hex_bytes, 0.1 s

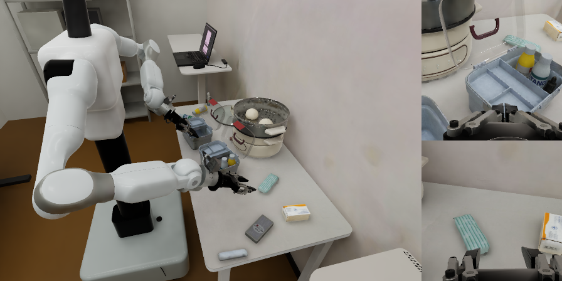R 160 700 642, 78 53 33, 42 -6 -90, 56. L -69 680 953, 76 57 -31, -28 -14 -95, 5. Camera 822, 0 59 80, 100 0 0

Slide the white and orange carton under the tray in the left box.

7558DE8D873977B8762ED7B577E7767D38A9841FFF
